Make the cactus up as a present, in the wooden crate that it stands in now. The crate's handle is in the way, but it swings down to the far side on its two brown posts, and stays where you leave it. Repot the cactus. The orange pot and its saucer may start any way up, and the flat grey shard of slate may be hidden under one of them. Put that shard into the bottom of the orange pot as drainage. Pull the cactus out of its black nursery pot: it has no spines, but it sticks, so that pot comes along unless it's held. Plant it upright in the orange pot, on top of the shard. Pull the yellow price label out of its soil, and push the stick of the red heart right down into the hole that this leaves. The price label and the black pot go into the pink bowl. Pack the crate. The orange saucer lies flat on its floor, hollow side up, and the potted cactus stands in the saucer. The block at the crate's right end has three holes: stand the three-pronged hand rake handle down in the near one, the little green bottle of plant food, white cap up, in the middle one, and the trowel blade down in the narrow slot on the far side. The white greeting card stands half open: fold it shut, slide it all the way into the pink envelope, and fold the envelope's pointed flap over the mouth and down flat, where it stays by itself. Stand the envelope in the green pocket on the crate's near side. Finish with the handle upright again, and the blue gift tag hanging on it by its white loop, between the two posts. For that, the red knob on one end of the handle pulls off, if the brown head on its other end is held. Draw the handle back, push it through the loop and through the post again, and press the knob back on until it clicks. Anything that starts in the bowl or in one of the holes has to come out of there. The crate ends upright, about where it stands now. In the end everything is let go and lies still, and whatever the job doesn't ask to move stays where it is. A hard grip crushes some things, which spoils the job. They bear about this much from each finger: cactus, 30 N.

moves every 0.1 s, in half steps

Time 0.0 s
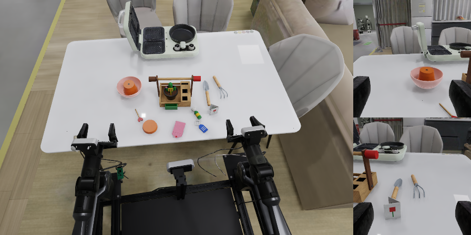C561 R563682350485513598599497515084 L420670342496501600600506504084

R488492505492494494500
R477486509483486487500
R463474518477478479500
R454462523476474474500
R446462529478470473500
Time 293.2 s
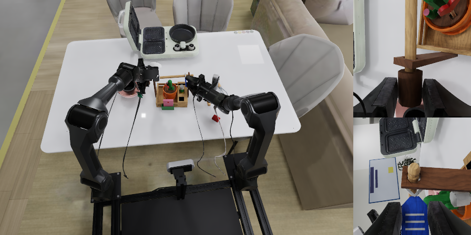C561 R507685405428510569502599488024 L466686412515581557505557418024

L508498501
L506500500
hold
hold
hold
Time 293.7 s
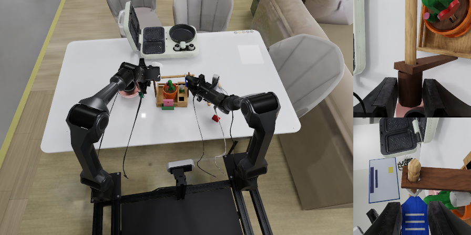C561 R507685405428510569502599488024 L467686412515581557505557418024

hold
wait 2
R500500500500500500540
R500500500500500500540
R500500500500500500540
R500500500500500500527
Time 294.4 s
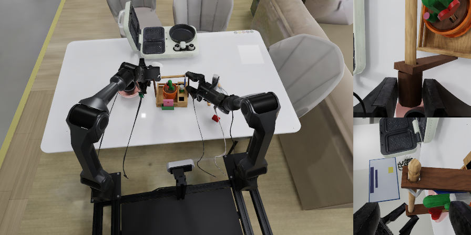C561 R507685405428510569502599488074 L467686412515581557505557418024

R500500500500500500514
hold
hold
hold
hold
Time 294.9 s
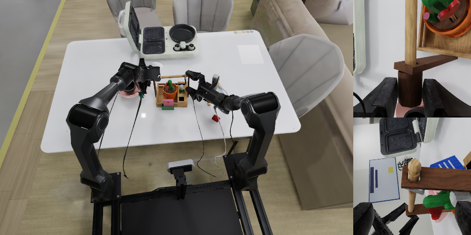C561 R507685405428510569502599488083 L467686412515581557505557418024

R500506498
R502514498
R511514489
R519512481
R524504473
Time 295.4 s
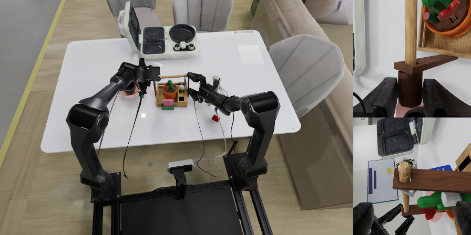C561 R510688404429511569503599487083 L467686412515581557505557418024

R524498469
R520492471
R516488475
R511490477
R509492479
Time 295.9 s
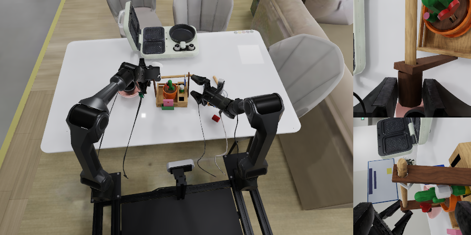C561 R514688400429511569503599487083 L467686412515581557505557418024

R509492479
R511492479
R509492483
R503494486
R501496490
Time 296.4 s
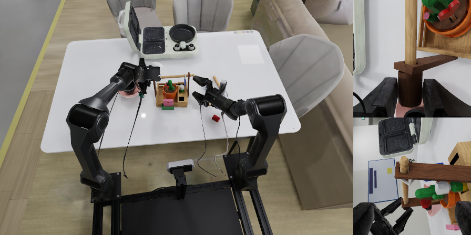C561 R516687398429511569503599487083 L467686412515581557505557418024

R499496490
R499496490
R499496490
R499496492
R498494496
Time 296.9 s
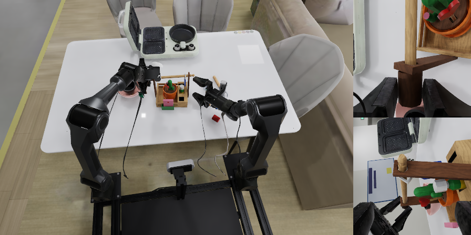C561 R516688397429511569503599486083 L467686412515581557505557418024

R498494498
R498492498
R498492498
R498492498
R498492500
R498492500
R506496492508494495500
R515502485515492485500 L500500498500504500490
R522508475524488473500
R526510470528484470500 L500500498500508500490
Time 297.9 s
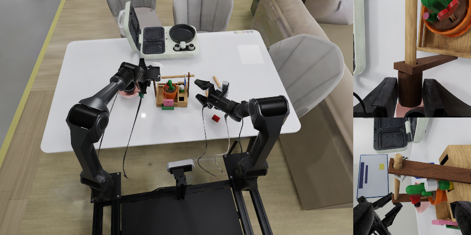C561 R519690395428515567512599492083 L467686412515581557504557418024

R528510466530482468500 L500500496500508500490
R526508466530482468500 L500500496500510500490
R524506463532482470466 L500500496502510500490
R524506465532482470466 L500500494502510500490
R526508466530482470480 L500500494500510500490
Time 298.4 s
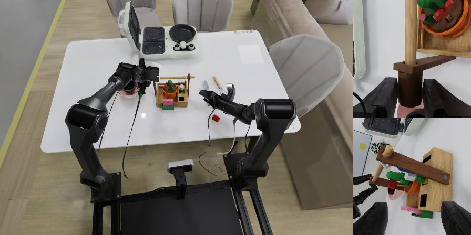C561 R527695389425523563539591513052 L467686411519580556501557418024

R526508466530480470500 L498500496500510500490
R526510466528480470500 L498500496500506500490
R526514466528482470500
R526516464526482470500
R526520464526484470500
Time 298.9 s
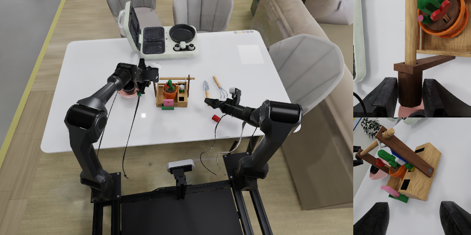C561 R535698382424531558559571539050 L467686411521580556498557418024

R528522466524484469500
R530524466524484467500
R530526466522486467500
R532530466522486467500
R534534466520488465500
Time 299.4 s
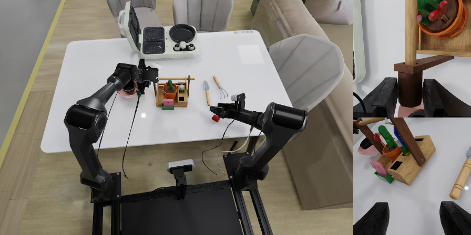C561 R542701376426537556567544560050 L467686411521580556497557418024

R536536468520488465500
R536540466518488463500
R538544466516488463500
R536554468514490467500
R534560472510490471500
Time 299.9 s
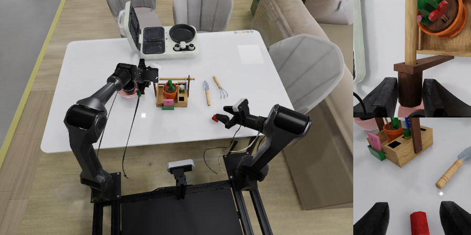C561 R549704371429542556566513574050 L467686411521580556497557418024

R530560476504492476500
R521554479497496484500
R517552481493498490500
R515552481491500491500
R513552481488500493500
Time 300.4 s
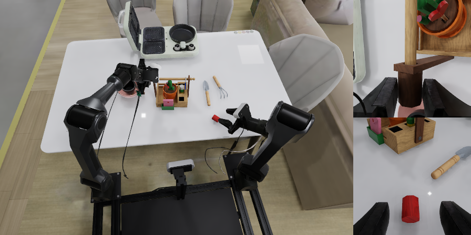C561 R553708369430545556562498578050 L467686411521580556497557418024

R511550481488500493500
R511550481488500495500
R511550481488500495500
R509548481486500495500
R505540482486500497500
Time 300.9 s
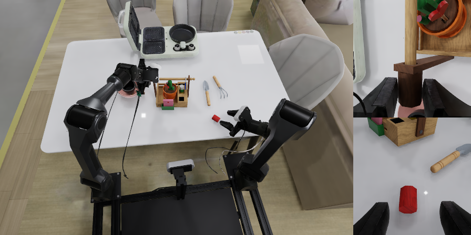C561 R555711368431546556560493580050 L467686411521580556497557418024

R503538482484502499500
R501536484482504501500
R501536484482504501500
R501536484482504501500
R501534484482504501500
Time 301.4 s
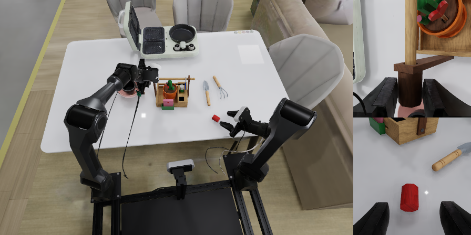C561 R555712367430546555560494580050 L467686411521580556497557418024

R503530488484504499500
R504526492488504497500
R506520494490502495500
R504514496494500496500
R502506498
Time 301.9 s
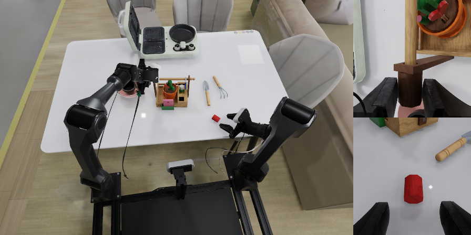C561 R555715366431549553561499579050 L467686411521580556497557418024

hold
hold
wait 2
R485508513502500500490
R470518526502502500490
R466526534502502500495
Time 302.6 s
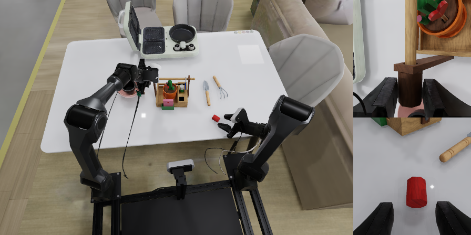C561 R552718367431549552560500580041 L467686411521580556497557418024

R468526534
R474522530
R480516529504502496500
R491508521506502496500
R497500514506502498500
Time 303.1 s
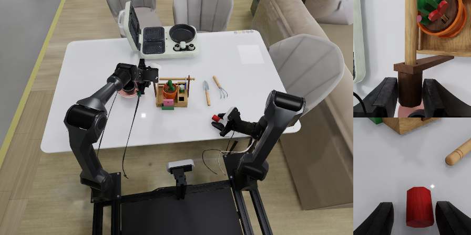C561 R546722371431550553561500579041 L467686411521580556497557418024

R501498510
R502498506
R502498506
R502498506
R502498504504498498475
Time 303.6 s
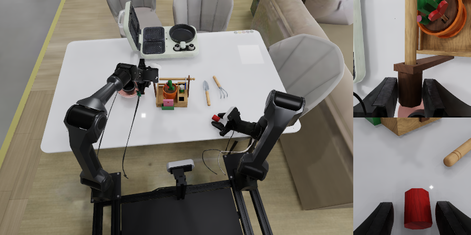C561 R546722372432549554562500579034 L467686411521580556497557418024

R502498504502498498475
R502498504502500498488
R502498502500500498490
R500498500500500498490
R500500500500500500490
R500480502
R500460502
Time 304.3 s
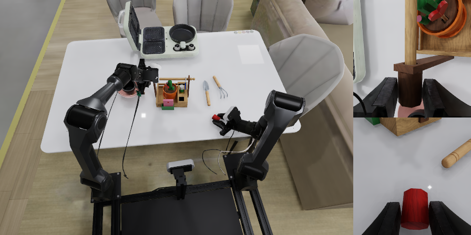C561 R547721372432550554562498579026 L467686411521580556497557418024

R491434513508494499490
R485420523514486497490
R476420537525480492490
R471426546531476490490
R469440554535474490490
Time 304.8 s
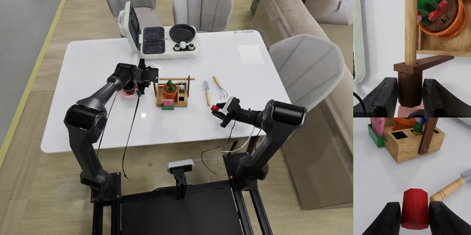C561 R543707379428546552550482585026 L467686411521580556497557418024

R468448558537474490490
R466452560539474490490
R466456560539472490490
R466456562539472492490
R466454562539474492490
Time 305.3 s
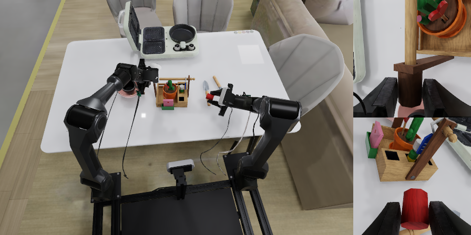C561 R537699392422541547528456585026 L467686411521580556497557418024

R466450562541474493490
R466450560538474494490
R477460543528484498490
R480462537524486500490
R482462537524488500490
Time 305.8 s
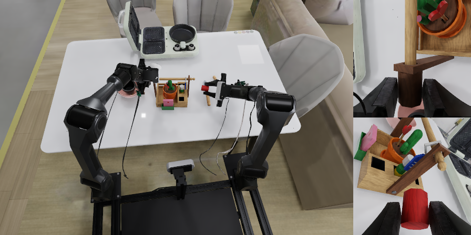C561 R531694401417537540510437577026 L467686411521580556497557418024

R482460539524488500490
R486460533520492501490
R488464527518494501490
R488464525516496503490
R489464523514498503490
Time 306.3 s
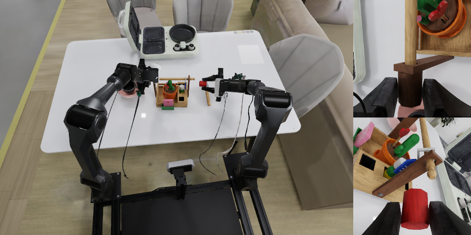C561 R529692406414536537500429571026 L467686411521580556497557418024

R490464523514498503490
R490464523514498505490
R490464523514498505490
R493466520510502505490
R497468516508504506490
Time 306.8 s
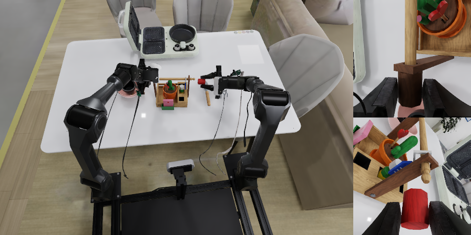C561 R527691409413536534496426567026 L467686411521580556497557418024

R499468512506506506490
R499470512506506506490
R499468512506506506490
R499468512506506506490
R499470512506506506490
R499474508504504506490
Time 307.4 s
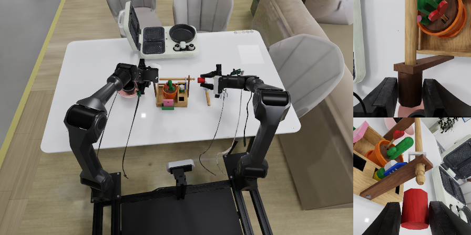C561 R527689410413534536498425566026 L467686411521580556497557418024

R500482506
R500490502
hold
hold
hold
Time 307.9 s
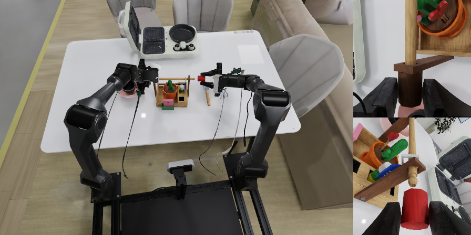C561 R527687410413533537499424565026 L467686411521580556497557418024

hold
R494502500500496496490
R490502499501492492490
R488504499501492492490
R488508497498494494490
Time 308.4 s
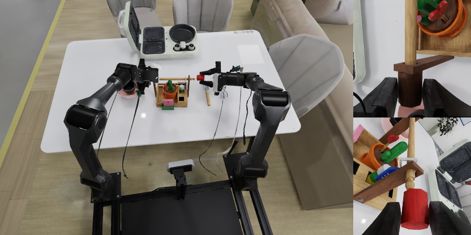C561 R525686410412534535496423564026 L467686411521580556497557418024

R494510500
R498512500
R500512500
R502512500
R502512500
R504512502
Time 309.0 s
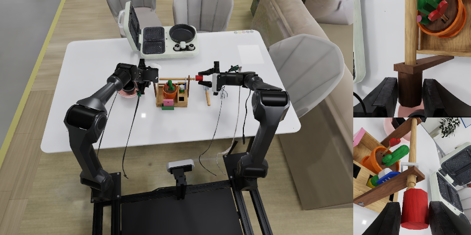C561 R524685410412534533494424564026 L467686411521580556497557418024

R502512502
R502510502
R502508502
R502506502
R502504502
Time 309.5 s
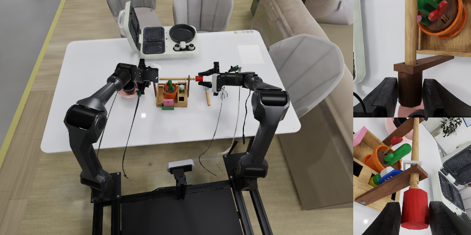C561 R524687410412535533494424565026 L467686411521580556497557418024

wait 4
R498500500
R494500500
R490500499
R488500501
R486500501
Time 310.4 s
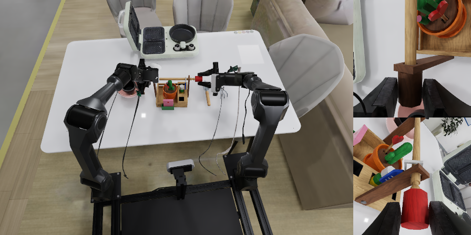C561 R524687410413536533493424565026 L467686411521580556497557418024

R488498501
R486498501 L504500500
R486496501 L506500500
R482496501 L506500502
R478496501 L508500503
